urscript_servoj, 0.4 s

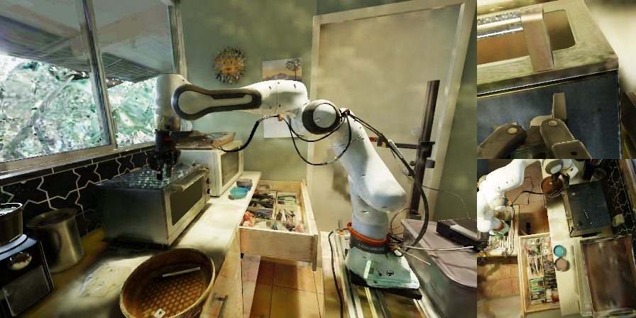R joints 9 27 16 -64 -11 103 26, 703 248 297, 19 4 -98, 3 100 4, 41. Camera 202 768 495, 36 -91 -21, -93 -36 -4
servoj([0.1592, 0.4796, 0.2830, -1.1219, -0.1873, 1.8026, 0.4530])
rq_move(135)

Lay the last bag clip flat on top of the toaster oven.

servoj([0.4067, 0.3960, 0.2236, -1.2464, -0.3032, 1.7064, 1.3164])
